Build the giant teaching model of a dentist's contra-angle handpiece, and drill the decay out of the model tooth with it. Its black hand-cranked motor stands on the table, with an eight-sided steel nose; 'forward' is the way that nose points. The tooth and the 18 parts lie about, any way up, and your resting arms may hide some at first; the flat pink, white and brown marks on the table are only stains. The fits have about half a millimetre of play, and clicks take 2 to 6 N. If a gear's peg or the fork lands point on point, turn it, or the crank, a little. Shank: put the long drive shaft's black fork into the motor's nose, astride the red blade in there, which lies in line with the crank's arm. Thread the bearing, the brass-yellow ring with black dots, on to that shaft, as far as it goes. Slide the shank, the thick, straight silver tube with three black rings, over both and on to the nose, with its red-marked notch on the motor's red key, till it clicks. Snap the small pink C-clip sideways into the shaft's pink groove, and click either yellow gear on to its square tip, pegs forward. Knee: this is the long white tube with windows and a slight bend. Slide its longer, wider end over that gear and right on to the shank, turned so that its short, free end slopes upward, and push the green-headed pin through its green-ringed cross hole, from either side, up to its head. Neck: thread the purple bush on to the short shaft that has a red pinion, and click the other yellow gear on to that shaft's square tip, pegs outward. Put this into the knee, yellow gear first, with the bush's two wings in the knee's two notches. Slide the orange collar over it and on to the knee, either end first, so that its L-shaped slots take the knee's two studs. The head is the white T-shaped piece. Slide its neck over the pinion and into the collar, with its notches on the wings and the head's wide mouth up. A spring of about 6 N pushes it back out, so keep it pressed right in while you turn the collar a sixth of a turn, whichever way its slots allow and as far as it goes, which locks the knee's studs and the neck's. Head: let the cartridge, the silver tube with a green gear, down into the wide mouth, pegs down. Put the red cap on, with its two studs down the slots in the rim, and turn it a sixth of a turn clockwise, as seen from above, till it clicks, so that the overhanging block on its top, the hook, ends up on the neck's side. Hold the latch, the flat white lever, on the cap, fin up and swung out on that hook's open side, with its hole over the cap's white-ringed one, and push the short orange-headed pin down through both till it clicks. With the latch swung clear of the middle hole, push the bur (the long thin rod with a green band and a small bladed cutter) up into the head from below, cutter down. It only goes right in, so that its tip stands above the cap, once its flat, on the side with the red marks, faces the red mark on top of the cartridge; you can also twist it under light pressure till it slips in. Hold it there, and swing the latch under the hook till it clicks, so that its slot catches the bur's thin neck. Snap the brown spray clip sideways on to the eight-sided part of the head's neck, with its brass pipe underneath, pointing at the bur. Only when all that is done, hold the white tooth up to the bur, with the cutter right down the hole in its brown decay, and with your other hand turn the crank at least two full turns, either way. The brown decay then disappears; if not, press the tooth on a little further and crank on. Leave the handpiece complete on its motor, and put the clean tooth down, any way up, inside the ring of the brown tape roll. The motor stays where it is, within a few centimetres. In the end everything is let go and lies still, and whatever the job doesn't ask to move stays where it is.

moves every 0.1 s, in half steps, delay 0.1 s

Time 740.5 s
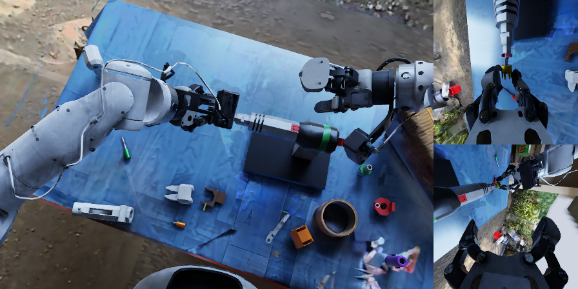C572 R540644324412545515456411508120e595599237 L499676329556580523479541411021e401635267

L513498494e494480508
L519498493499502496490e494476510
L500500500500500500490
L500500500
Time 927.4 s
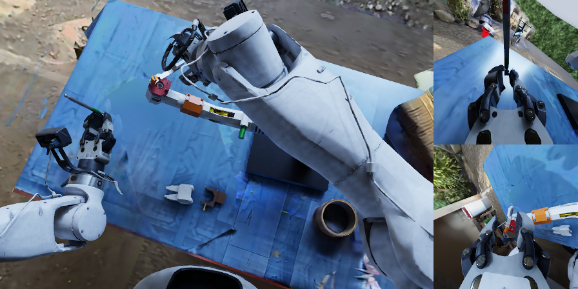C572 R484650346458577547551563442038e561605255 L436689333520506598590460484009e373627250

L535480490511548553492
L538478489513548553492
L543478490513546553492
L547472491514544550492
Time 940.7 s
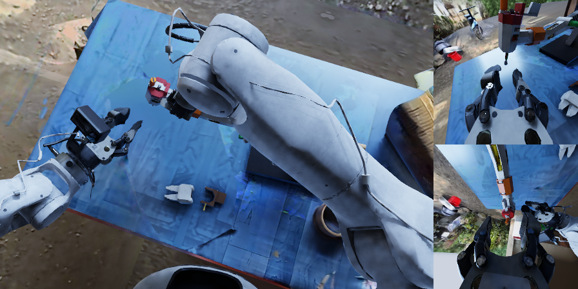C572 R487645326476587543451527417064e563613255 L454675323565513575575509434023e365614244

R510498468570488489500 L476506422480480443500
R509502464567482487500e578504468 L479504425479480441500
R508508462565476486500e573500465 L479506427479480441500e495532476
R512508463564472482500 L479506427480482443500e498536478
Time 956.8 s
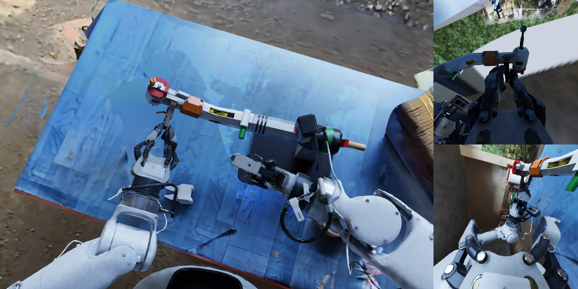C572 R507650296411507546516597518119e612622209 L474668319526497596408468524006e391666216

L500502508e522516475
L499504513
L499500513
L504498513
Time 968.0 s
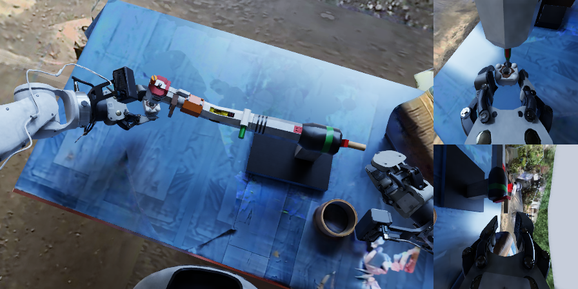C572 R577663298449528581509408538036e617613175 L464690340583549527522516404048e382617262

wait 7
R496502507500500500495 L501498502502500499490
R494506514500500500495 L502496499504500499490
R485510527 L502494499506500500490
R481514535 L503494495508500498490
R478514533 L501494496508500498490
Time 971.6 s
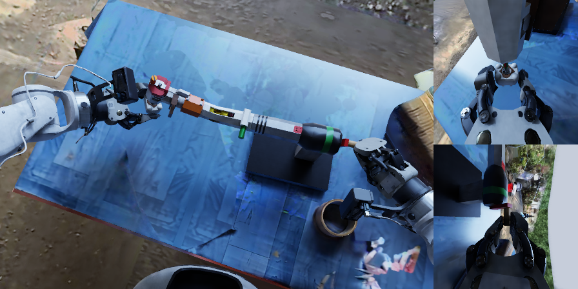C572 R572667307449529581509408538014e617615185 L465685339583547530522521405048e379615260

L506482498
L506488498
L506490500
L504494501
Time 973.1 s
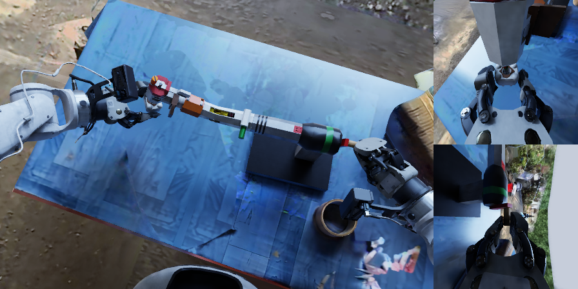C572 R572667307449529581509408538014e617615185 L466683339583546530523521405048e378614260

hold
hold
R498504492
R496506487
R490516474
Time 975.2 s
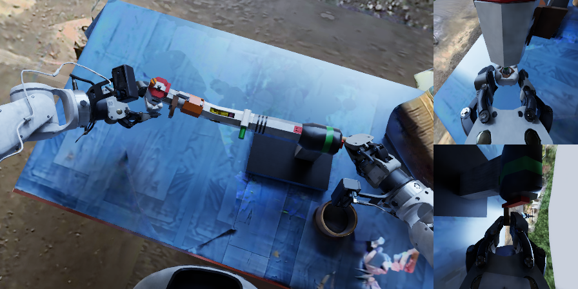C572 R575683317449528581509408538014e615620200 L466683339583546530522521405048e378614260

R506464521
R504456515
R503444510
R498442499
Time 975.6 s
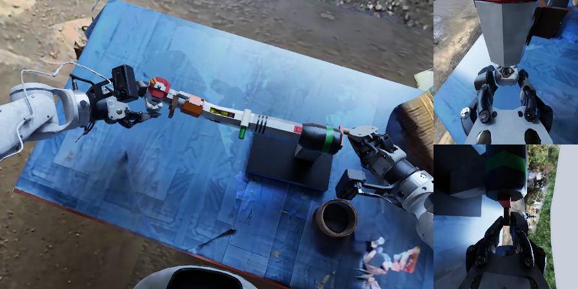C572 R575676319449530581508408539014e616618199 L466683339583546530522521405048e378614260

R496448487
R493458475
R491464467
R489476462
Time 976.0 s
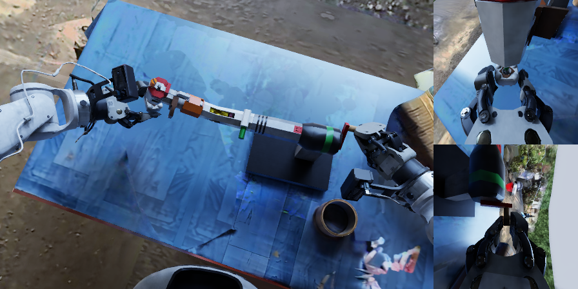C572 R574668315449529581509408538014e617616193 L466683339583546530522521405048e378614260

R489484460
R488496458
R486506456
R487516460
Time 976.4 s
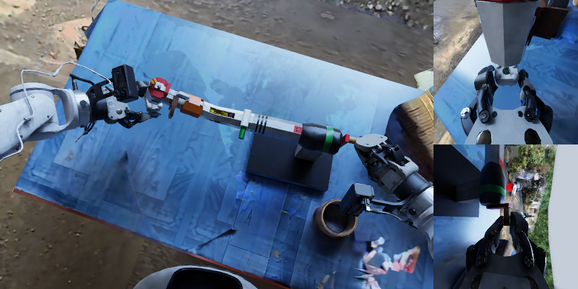C572 R572667307449529581508408538014e617615186 L466683339583546530522521405048e378614260

R488524464
R491534469
R492542473
R495550483
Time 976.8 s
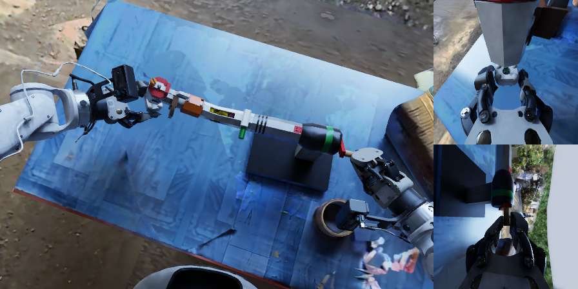C572 R571671302449527582509407536014e617615184 L466683339583546530522521405048e378614260

R495556491
R500548506
R502540516
R505534524
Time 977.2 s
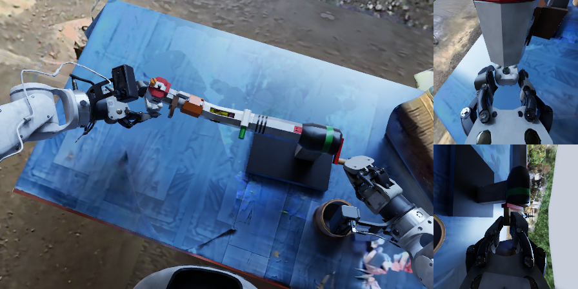C572 R571682302449529581509408538014e617617188 L466683339583546530522521405048e378614260

R506530529
R508520535
R509514539
R509502541
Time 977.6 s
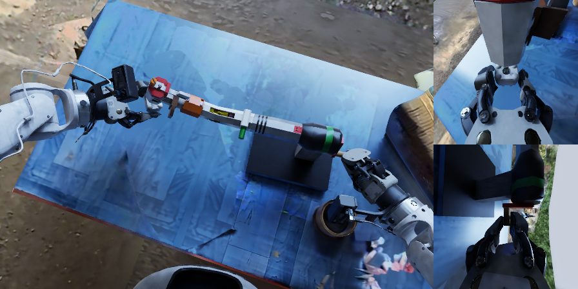C572 R573686310449529581509408538014e616619196 L466683339583546530522521405048e378614260

R509494541
R510484537
R509478533
R507470525
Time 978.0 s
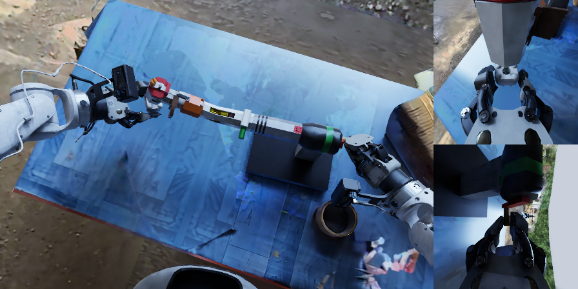C572 R575683317449528581509408538014e615619200 L466683339583546530522521405048e378614260

R507464523
R504458515
R503446510
R499444498
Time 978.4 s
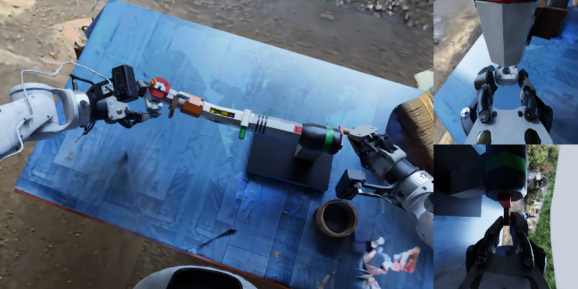C572 R575677319449530581508408539014e616617200 L466683339583546530522521405048e378614260

R496448487
R493458477
R491464469
R490474463
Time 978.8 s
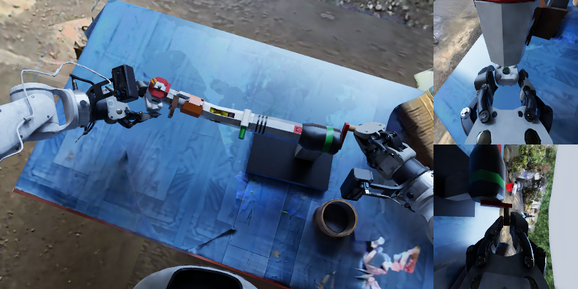C572 R574669315449529581509408538014e617615194 L466683339583546530522521405048e378614260

R489482460
R488496458
R488504456
R489514460
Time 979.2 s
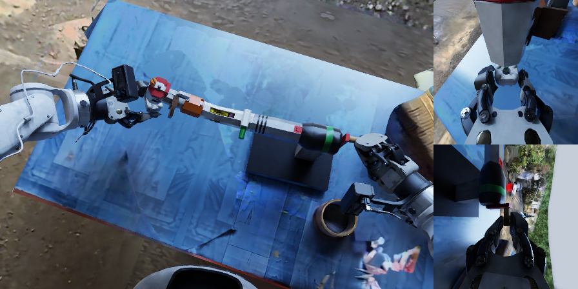C572 R572667308449529581508408538014e617614187 L466683339583546530522521405048e378614260

R489524462
R489532470
R490540474
R495546483
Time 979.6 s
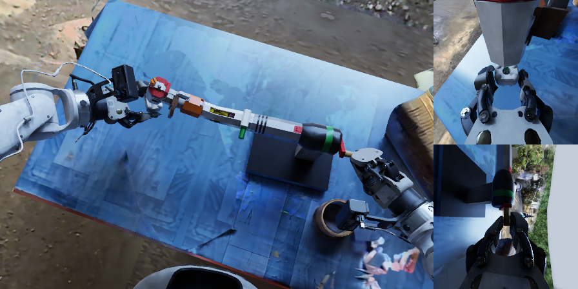C572 R571671302449527582509407536014e617615184 L466683339583546530522521405048e378614260

R497554488
R499548504
R502544514
R505536524
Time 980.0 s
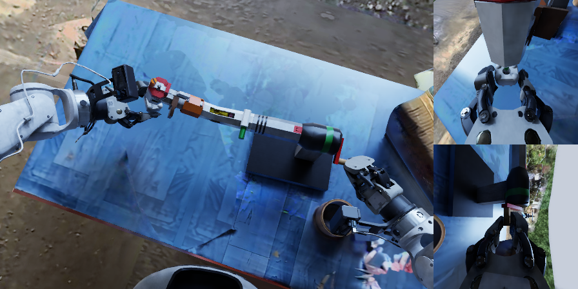C572 R571681302449529581509408538014e617616188 L466683339583546530522521405048e378614260

R507528531
R506518529
R505510526
R504504513
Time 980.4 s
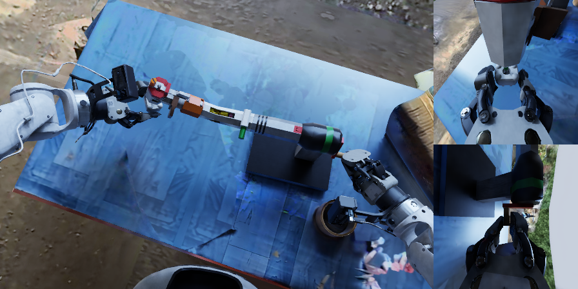C572 R572685308449529581509408538014e616618194 L466683339583546530522521405048e378614260

hold
hold
hold
R499500498501500502518
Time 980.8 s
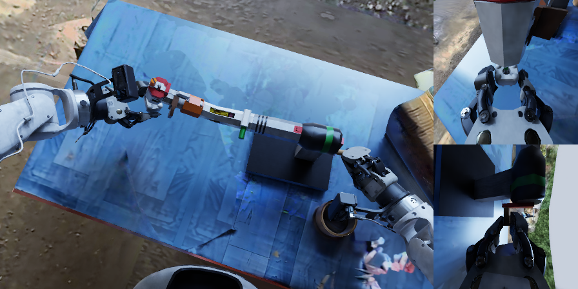C572 R572686309449529581509408538014e616618196 L466683339583546530522521405048e378614260

R499500498500500500518
R500500500500500500515
hold
hold
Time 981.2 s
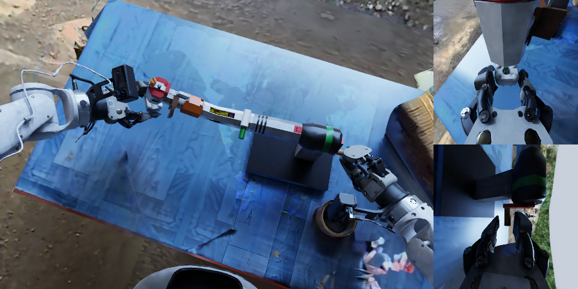C572 R572686308449529581509408538030e616618195 L466683339583546530522521405048e379615260

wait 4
R506496492 L496508501
R510494485 L494516502
R522482467 L490532503
R528472453498500501500 L487544504
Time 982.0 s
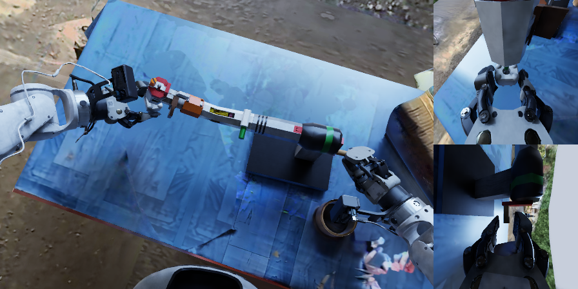C572 R574684305449528581509408538030e617617191 L466684339584545530522522405048e379616260

R530438460495508512500 L475548499
R520408476494514523500 L466542497
R514386492491522536500 L446520486
R515386496488530545500 L431502476
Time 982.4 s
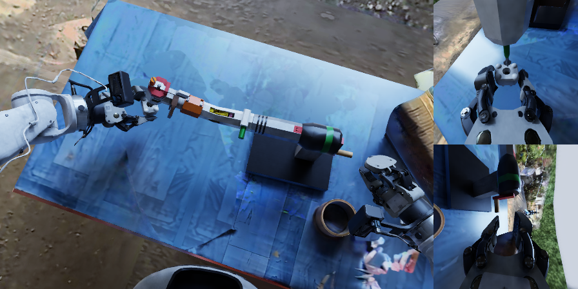C572 R579670299453527584527414543030e617614178 L460690338584545530522521405048e378617259

R517402495487534549500 L463492456498496501490
R516418491486534554500 L506488440496496501490
R518442491485534556500 L565488421492498500490
R520456490483534557500 L594490420491498498490e484510480
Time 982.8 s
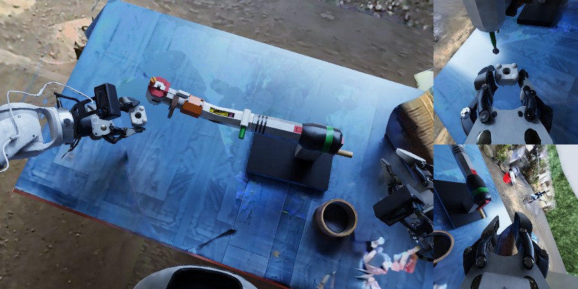C572 R584653298466521592568438539030e615613167 L460688329582547532526519405048e373615254

R520474490482536555500 L615490416491500496490e498520494
R518480491482536555500 L616492419491496496490
R514496490483534557500 L621494422491498498490
R514504492484534554500 L626494423489500499490
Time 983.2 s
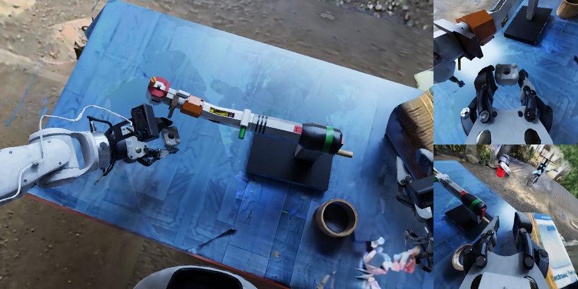C572 R589649297483522596595477522030e613613162 L483686314582547532529514405048e374618255

R507516494487524541500 L624494430491500498490
R501516496491516527500 L626494429491500498490e553550533
R499510498496508514500 L626496431492500500490e565560532
R494500500 L627494433493500498490
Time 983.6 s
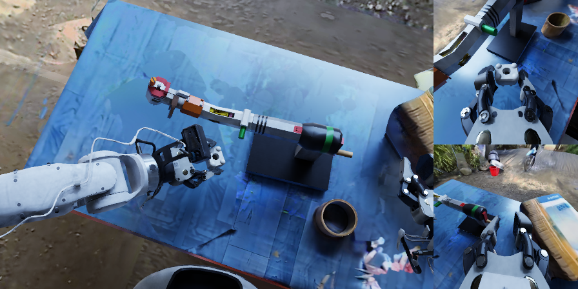C572 R591652296491526596600500509030e613614161 L507685302582549531531508405048e385625262

R496498499 L628494437493500498490
R496500499 L628498437494500500490
R496500499 L627498441496498499490
R496500499 L625498444496498499490e613556510
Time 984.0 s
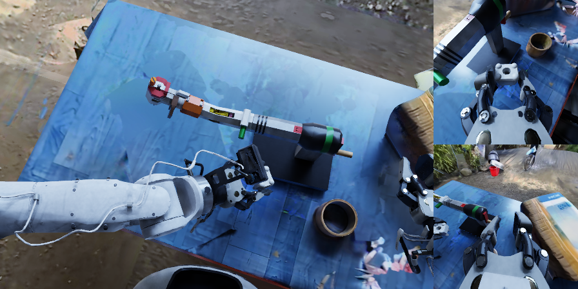C572 R591652296491526596600500509030e613614161 L533683290582549530532505406048e404635268

R496500499 L625500444494500500490e616554498
R496500499 L626498446494498500490
L625498450
L625498450498500501490
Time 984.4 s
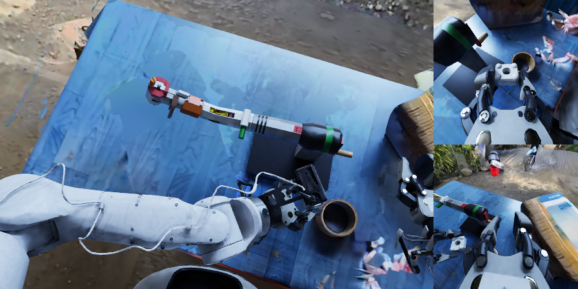C572 R590652296491526596600500510030e613614161 L559682280582549530533501406048e427642268

L594502463e594520473
L563504474e563518474
L528508490
L509506495
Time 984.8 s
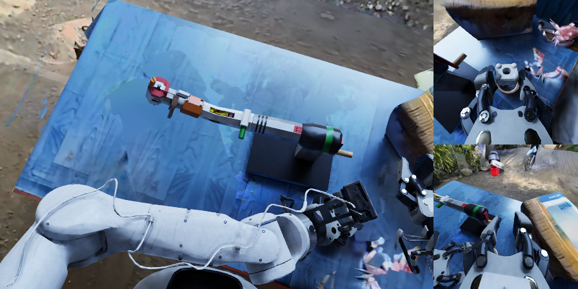C572 R590652296491526596600500510030e613614161 L573681274582550529533501406048e442644265

L499506502
L499504502
L499504502
hold
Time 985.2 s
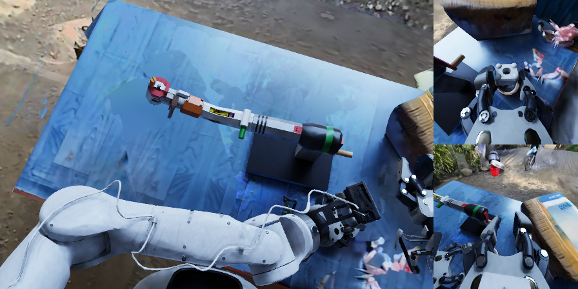C572 R590652296491526596600500510030e613614161 L573682274581550529533501406048e443645264

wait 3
L497514497
L495526495
L495540497
L494546502
